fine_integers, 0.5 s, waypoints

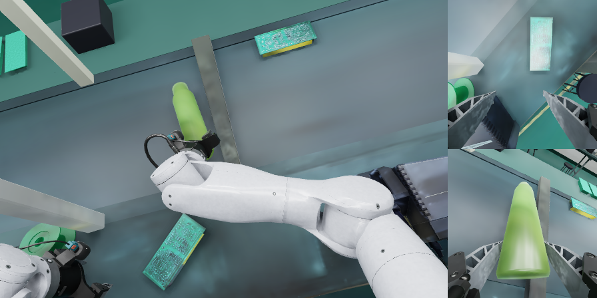R 507 77 91, 65 -9 -75, 21 -93 29, 65. L 231 344 162, 6 -6 -100, -73 -68 0, 81. Camera 141 -47 857, 39 8 -92, -21 -96 -17
50709,7744,9119,27290,4422,9990,6513,23131,34431,16173,28480,-12357,1226,8147

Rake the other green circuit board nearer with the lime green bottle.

52187,4808,12058,24967,8585,8594,2395,23121,34437,16164,28490,-12346,1218,8258
